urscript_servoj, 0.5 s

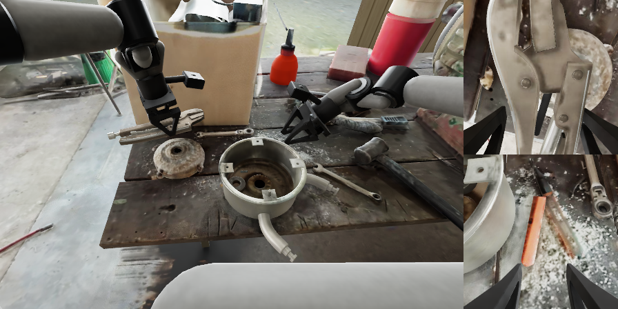R joints -60 49 -65 -87 37 6 -62, 516 -87 56, -7 72 -69, 100 4 -7, 40. L joints -80 51 -73 -96 27 56 -58, 509 217 101, 4 -9 -100, -90 -43 0, 64. Torso joints 704. Base. Camera 63 61 452, 70 0 -72, 0 -100 0
servoj([-1.0468, 0.8579, -1.1262, -1.5150, 0.6404, 0.1019, -1.0739]) # right
rq_move(141) # right
servoj([-1.3907, 0.8924, -1.2732, -1.6729, 0.4734, 0.9725, -1.0123]) # left
rq_move(73) # left
set_torso([0.704])
set_base([0.000, 0.000, 0.0000])

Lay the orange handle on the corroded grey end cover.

servoj([-1.0059, 0.8067, -1.1585, -1.5400, 0.6191, 0.1141, -0.9675]) # right
rq_move(135) # right
rq_move(191) # left
set_base([0.000, 0.000, -0.0003])
